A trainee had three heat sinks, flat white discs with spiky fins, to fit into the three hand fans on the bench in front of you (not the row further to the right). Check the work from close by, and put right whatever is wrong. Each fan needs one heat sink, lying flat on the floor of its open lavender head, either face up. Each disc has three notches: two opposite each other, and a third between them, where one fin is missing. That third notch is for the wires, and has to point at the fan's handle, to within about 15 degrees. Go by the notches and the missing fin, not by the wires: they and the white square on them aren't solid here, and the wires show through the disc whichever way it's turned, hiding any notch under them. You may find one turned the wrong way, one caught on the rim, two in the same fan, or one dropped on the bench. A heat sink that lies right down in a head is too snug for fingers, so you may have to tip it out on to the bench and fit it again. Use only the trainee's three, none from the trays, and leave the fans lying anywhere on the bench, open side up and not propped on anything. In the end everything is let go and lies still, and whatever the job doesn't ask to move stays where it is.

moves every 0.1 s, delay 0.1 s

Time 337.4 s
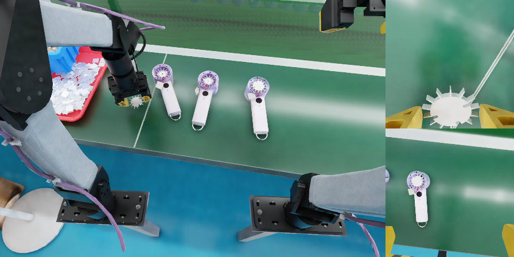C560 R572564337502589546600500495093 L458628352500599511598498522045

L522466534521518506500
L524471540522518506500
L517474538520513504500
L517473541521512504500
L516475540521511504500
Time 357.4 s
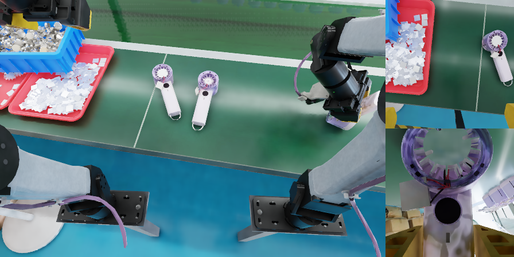C560 R604616328574565482546471584039 L436566346502589545600501495089

R502476501475492473500
R502475501475492473500
R502475501476492475500
R503477498479493478500
R503479498479493479500
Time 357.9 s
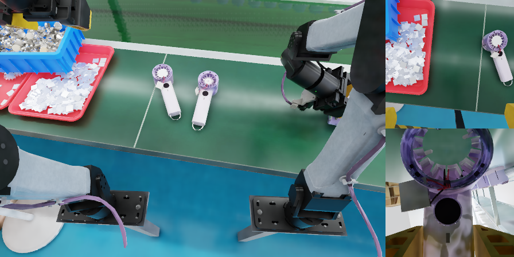C560 R602615332588541477532483593039 L436566346502589545600501495089

R503482498478493480500
R501483500476492481500
R501484498479492485500
R502485496483494489500
R504485495485496493500
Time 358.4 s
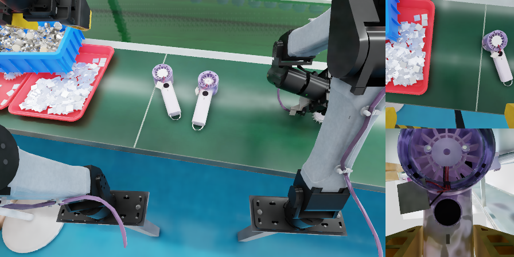C560 R601614333594526478526489596039 L436566346502589545600501495089

R504485495486496494500
R504486497487496494500
R504486497487496494500
R503487498488496495500
R503487498490497496500
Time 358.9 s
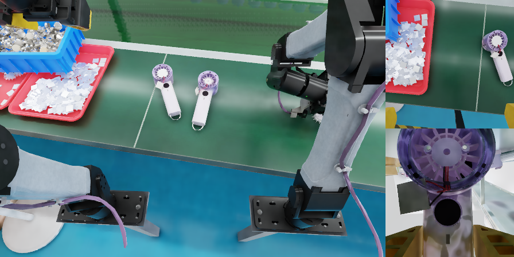C560 R601614332595521477525493597039 L436566346502589545600501495089

R502488498492498497500
R501491498493499498500
R500495499495499500500
R500497499
hold
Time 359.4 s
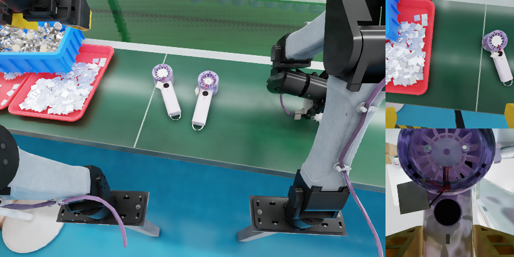C560 R602611332596517478522498598039 L436566346502589545600501495089

hold
R502497497506503506500
R505495494512506510500
R506494491520508515500
R506496490524509518500
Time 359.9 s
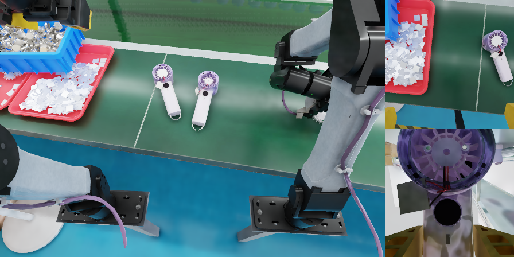C560 R604608331595522476526495597039 L436566346502589545600501495089

R504503490524509520500
R503509493524508520500
R502513495524507521500
R502513497526507520500
R501513499528507520500
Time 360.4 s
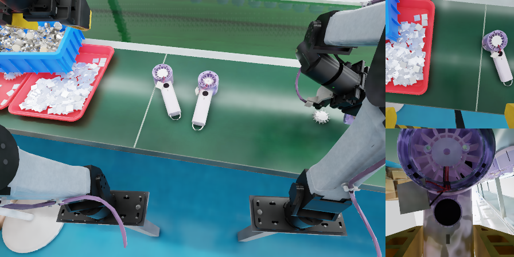C560 R607606324584547473540479589039 L436566346502589545600501495089

R501512502529506520500
R496512505529506520500
R492510510530506519500
R484510515531506519500
R479510518531506519500
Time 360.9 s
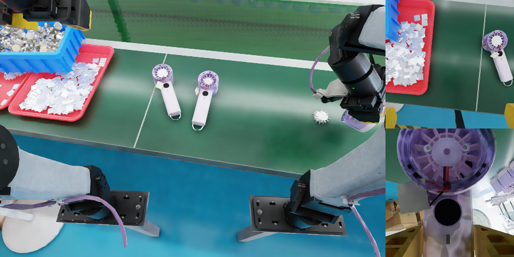C560 R608607320569569478555469577039 L436566346502589545600501495089

R472511521532507519500
R467511523533509519500
R460512526534510519500
R455511529534511519500
R449511533535510519500
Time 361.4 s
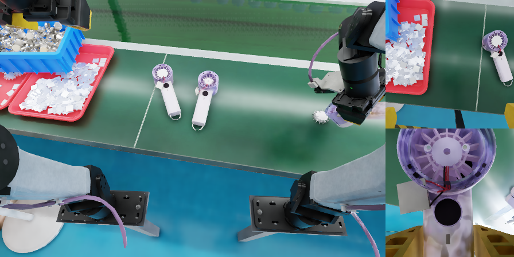C560 R599609321555583489567464565039 L436566346502589545600501495089

R447511534535511520500
R460509531529509516500
R460507533529510517500
R457507537531510517500
R460506535529508516500
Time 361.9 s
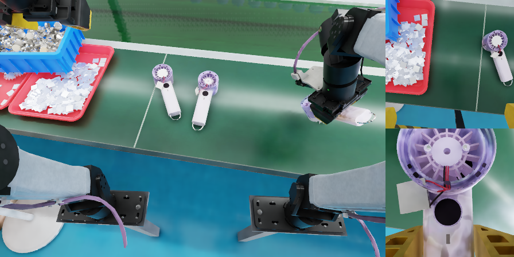C560 R583614325541591503579463549039 L436566346502589545600501495089

R456504537530509517500
R454502540532510519500
R458501538530508517500
R455500540531509519500
R452498542533510521500
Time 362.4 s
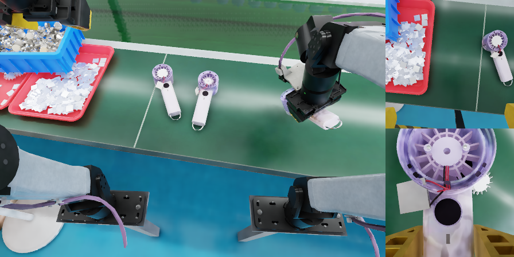C560 R571617329532593517586464536039 L436566346502589545600501495089

R459497539530507519500
R457494539531508521500
R455491541533509522500
R451491542536509524500
R451490542537509526500
